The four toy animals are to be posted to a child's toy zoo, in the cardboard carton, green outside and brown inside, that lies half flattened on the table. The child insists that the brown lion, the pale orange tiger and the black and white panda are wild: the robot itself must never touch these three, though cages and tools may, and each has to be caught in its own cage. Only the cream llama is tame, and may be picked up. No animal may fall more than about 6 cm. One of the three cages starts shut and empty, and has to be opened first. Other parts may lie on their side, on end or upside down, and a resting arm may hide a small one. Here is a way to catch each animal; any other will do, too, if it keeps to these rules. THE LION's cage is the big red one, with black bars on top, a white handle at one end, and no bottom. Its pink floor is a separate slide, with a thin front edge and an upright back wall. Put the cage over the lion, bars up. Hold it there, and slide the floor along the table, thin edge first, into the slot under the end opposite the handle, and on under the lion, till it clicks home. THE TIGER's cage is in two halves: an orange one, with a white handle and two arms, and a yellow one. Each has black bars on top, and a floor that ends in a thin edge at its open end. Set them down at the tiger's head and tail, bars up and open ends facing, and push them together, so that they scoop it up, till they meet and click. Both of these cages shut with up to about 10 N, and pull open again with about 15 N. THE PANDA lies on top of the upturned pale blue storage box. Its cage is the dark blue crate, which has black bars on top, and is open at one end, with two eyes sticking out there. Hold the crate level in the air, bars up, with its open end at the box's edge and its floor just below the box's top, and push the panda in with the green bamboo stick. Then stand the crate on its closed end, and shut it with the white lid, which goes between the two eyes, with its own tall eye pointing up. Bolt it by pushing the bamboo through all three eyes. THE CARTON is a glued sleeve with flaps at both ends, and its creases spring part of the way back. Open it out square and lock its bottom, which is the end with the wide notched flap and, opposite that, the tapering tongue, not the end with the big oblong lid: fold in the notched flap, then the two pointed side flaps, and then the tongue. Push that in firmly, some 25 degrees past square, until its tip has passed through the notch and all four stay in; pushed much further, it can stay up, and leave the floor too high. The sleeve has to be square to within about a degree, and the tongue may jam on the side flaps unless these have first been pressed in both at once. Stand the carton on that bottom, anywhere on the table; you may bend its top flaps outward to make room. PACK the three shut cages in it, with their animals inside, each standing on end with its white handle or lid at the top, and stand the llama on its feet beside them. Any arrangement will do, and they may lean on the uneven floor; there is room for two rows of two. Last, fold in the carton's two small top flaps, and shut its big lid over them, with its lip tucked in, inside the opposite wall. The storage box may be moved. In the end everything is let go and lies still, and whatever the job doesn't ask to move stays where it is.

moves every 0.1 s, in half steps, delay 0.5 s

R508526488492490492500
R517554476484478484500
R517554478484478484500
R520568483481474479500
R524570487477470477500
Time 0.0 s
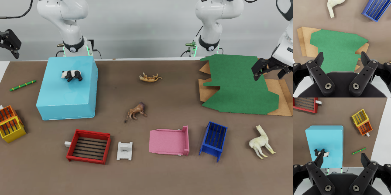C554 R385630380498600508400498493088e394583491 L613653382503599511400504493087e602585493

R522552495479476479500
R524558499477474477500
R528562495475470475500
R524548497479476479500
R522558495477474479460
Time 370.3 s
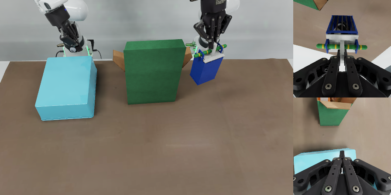C554 R436650415539588474497473404001e412596553 L560619395518594471590497543011e574588528

L448474579500510508490
L444474577500512508490
L424478562500516508490
L407482548500518508490
L393488535500520508490
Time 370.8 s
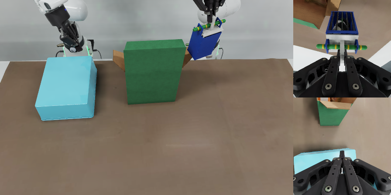C554 R436650415539588474497473404001e412596553 L557610412518593469590497543011e571591540

L383492525502520508490
L377488519500520508490
L374482513500520510490
L396476507500516512490
L394474503502516514490
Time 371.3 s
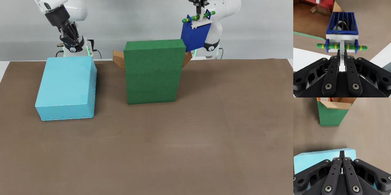C554 R436650415539588474497473404001e412596553 L545610421516593468593496536011e570594546

L388474499504518514490
L376476499504520514490
L392474499504516514490
L390474499504516516490
L388472501504516516490
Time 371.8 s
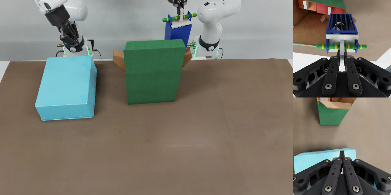C554 R436650415539588474497473404001e412596553 L531612423516593466596494528011e569594546

L378472503504518514490
L394470505504516514490
L402476499504514514490e497484446
L414478492504514514490e499486448
L430476492504510514490
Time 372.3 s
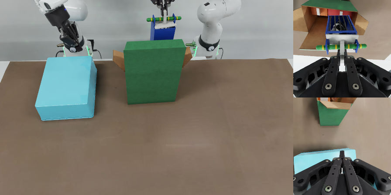C554 R436650415540588474497473404001e412596553 L514615423512593465598494518011e567593541

L446482489504508514490
L458484489504506514490
L466486489504506516490
L468482495504506514490
L470484495504506514490
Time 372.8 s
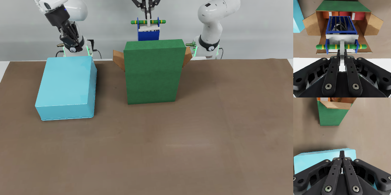C554 R436650415540588474497473404001e412596553 L503618421510593465599494512011e565593536

L470484497504506514490
L470486497502506514490
L472486497502506512490
L472488497502506512490
L472488497502506512490
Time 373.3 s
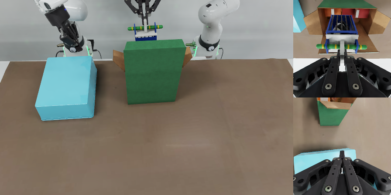C554 R436650415540588474497473404001e412596553 L502621418509593465599494511011e564592533

L470482499502506512490
L470478501504506512490
L470472505504506512490
L470470507502506512490
L470468507502506512490
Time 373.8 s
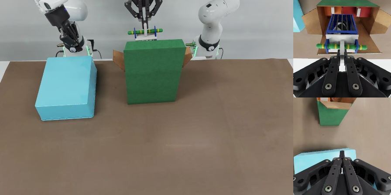C554 R436650415540588474497473404001e412596553 L502624415509593465599495512011e564592532

L470466509502506512490
L472470511504506512490
L476476511504506510490
L486486510504504508490
L494496508
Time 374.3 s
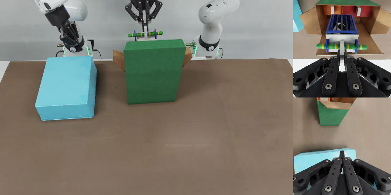C554 R436650415540588474497473404001e412596553 L502625414509593465599495512011e564592532

L502502506
L504502504
L506502504
L506502504
L506502502
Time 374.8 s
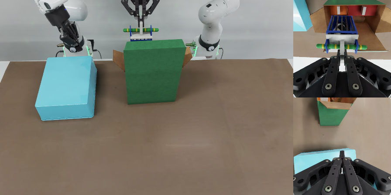C554 R436650415540588474497473404001e412596553 L498620415502594466600500508011e566591530

L506502500
L504502500
L504502498
L504502498
L504502498
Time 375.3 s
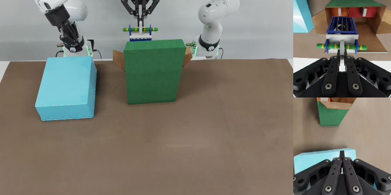C554 R436650415540588474497473404001e412596553 L498620416502594467600501508011e567590530

L504502498
L504502498
hold
hold
hold
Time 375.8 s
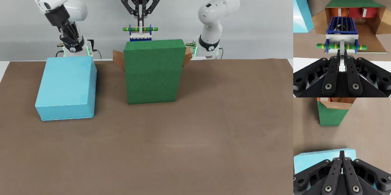C554 R436650415540588474497473404001e412596553 L498620416502594467600501508011e567590530

hold
hold
hold
hold
hold
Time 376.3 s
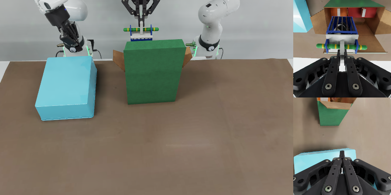C554 R436650415539588474497473404001e412596553 L498621416503594466600500509011e566591530

hold
hold
hold
hold
hold
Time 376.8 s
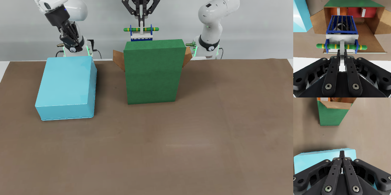C554 R436650415539588474497473404001e412596553 L498621416503594466600500509011e566591531

hold
hold
hold
hold
hold
hold
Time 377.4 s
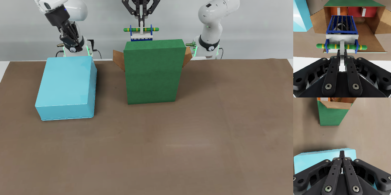C554 R436650415539588474497473404001e412596553 L498621416503594466600500509011e566591531

hold
hold
hold
hold
hold
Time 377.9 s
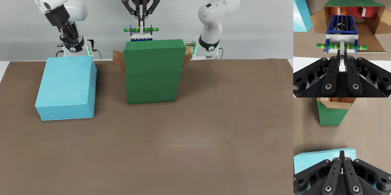C554 R436650415539588474497473404001e412596553 L498621416503594466600500509011e566591531

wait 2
L498508492
L498518484
L497528476
L499534472502498500490
L499536472
L497534474
L496536482
L494536488
L494540494
L494542498
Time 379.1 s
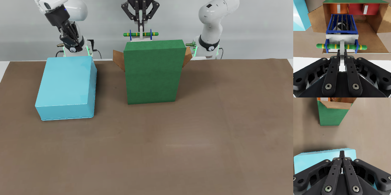C554 R436650415539588474497473404001e412596553 L498625412504594465600499510011e564591529

L496542500
L496544502
L496544504
L494544508
L494544510
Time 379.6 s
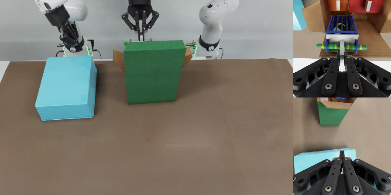C554 R436650415539588474497473404001e412596553 L498632408505594465599499510011e563592528

L494544512
L494544512
L494544510
L494544510
L494544510e492508514
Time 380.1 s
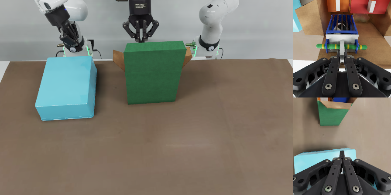C554 R436650415539588474497473404001e412596553 L499641407504594466599499510011e563592529

L494544510e490508514
L496542510
L498542508
L498540508
L498542506
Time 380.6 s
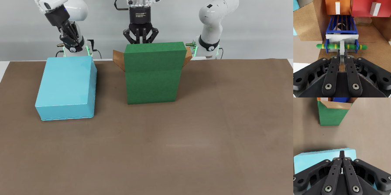C554 R436650415539588474497473404001e412596553 L498648407503594467599500510011e563592529

L500542504
L500542504
L500542504
L500542504
L500542502
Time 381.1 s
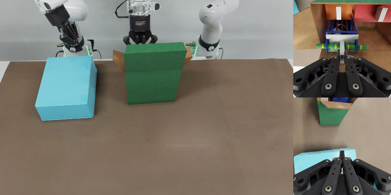C554 R436650415539588474497473404001e412596553 L498656408502595468600501510011e562593530

L500542504
L500540504
L500540504
L498540504
L498538504
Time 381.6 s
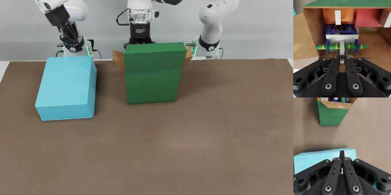C554 R436650415539588474497473404001e412596553 L498665408502595468600501509011e561593530

L498534504
L496528504
L496518504
L496514504
L496514504
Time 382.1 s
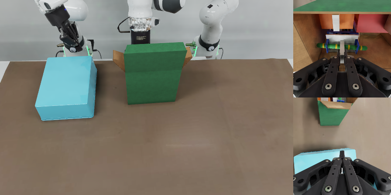C554 R436650415539588474497473404001e412596553 L498672408502595468600501509011e560594530

L496516504
L496518504
L496514504e480516515
L496510504e480516515
L496508504
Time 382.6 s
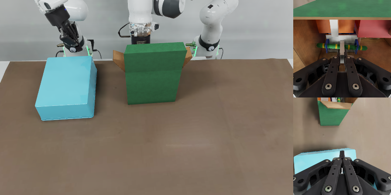C554 R436650415539588474497473404001e412596553 L498676408502595468600501510011e559594529

L498506504
L498506504
L498506504
L498506504
L498504504
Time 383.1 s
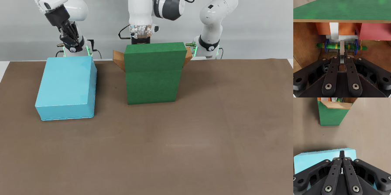C554 R436650415539588474497473404001e412596553 L498678408502595468599502510011e559595529

L498504504
L500504502
L500504502
L500504502
L500504502
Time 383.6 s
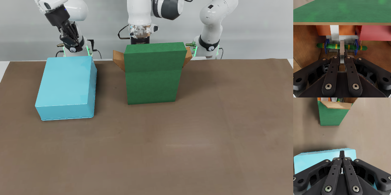C554 R436650415539588474497473404001e412596553 L498678408503594466600500510011e557596531

L500504502
L500504502
L500504502
L500504502
L500504502
L500504502504500500516
L500504504504500500516
L500504504504500500516
L498500504502500502508
L494490502
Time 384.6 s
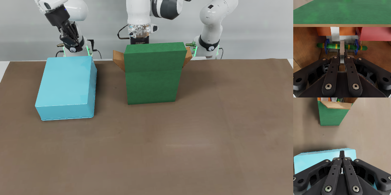C554 R436650415539588474497473404001e412596553 L498678408504594466600500510011e556597532

L490486502
L492488504
L492488504
L492490504
L494492504
